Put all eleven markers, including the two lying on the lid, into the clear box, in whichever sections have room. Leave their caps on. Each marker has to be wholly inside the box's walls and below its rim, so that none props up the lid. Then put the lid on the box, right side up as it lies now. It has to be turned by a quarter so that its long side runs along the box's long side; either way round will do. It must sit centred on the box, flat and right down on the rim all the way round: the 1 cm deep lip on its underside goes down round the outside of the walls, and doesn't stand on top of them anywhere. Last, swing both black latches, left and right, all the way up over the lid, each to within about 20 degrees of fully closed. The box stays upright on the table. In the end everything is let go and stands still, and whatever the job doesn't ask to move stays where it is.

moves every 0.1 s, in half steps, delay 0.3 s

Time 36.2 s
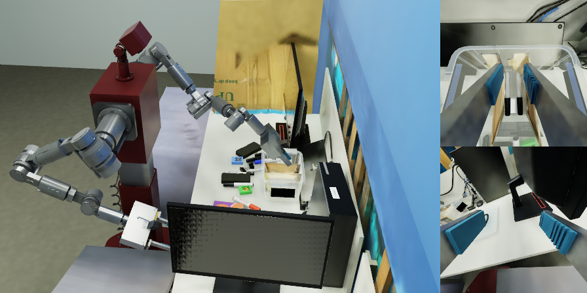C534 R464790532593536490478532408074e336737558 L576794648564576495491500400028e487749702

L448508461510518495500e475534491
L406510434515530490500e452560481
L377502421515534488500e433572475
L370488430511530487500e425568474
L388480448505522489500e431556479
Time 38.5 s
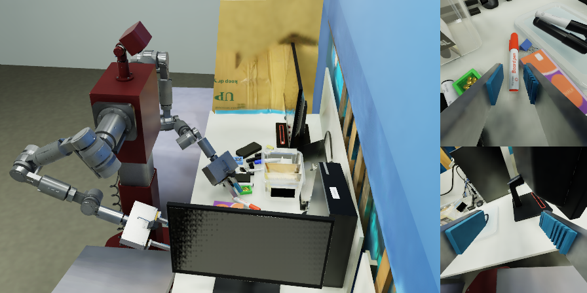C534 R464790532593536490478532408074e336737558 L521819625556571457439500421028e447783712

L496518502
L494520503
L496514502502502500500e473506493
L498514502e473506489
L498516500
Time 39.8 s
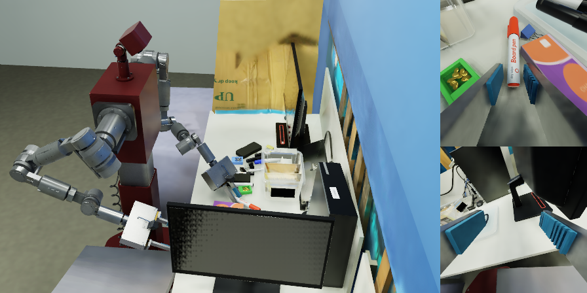C534 R464790532593536490478532408074e336737558 L520827626556571457439501421028e442784711

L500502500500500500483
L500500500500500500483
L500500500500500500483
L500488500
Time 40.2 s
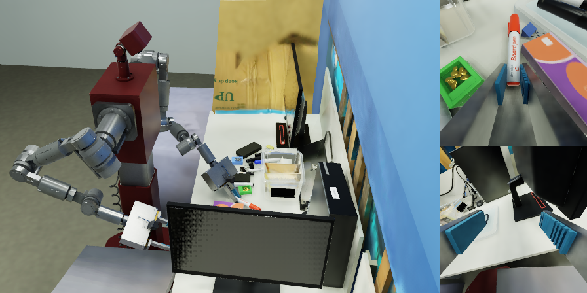C534 R464790532593536490478532408074e336737558 L520827626556571457439500421017e441784711

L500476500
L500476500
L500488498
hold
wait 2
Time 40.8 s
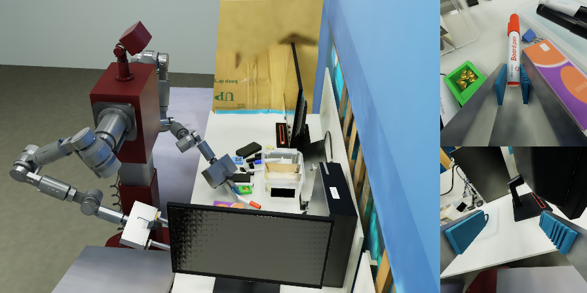C534 R464790532593536490478532408074e336737558 L520823626556571457439500421017e442784710

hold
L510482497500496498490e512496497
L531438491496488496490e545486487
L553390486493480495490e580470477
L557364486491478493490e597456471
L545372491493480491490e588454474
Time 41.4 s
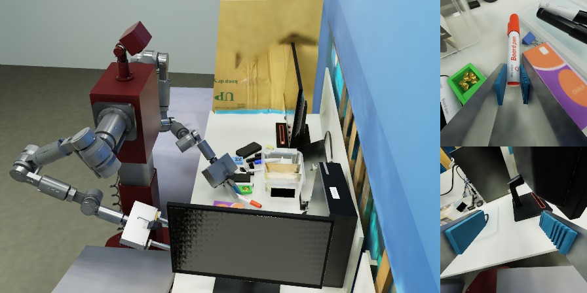C534 R464790532593536490478532408074e336737558 L523818625558570459443500418017e447782708

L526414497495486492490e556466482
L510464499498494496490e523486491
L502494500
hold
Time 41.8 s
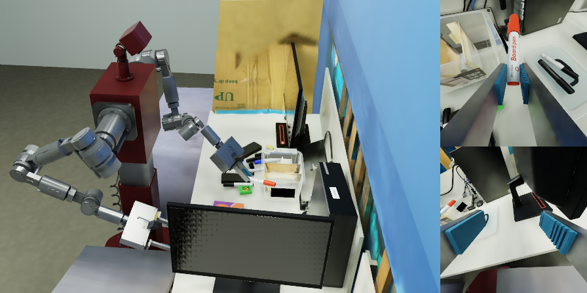C534 R464790532593536490478532408074e336737558 L532793623568564464455498411017e461776704

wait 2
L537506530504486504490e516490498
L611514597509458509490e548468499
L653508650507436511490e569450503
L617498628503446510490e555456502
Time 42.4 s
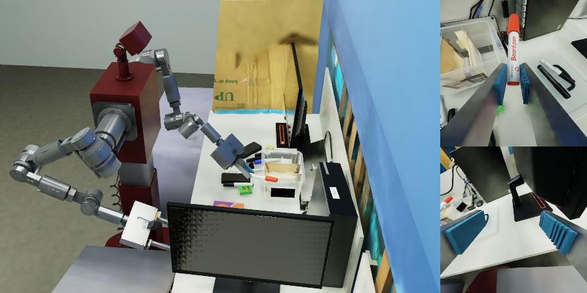C534 R464790532593536490478532408074e336737558 L535794626568566468459498409017e465772704

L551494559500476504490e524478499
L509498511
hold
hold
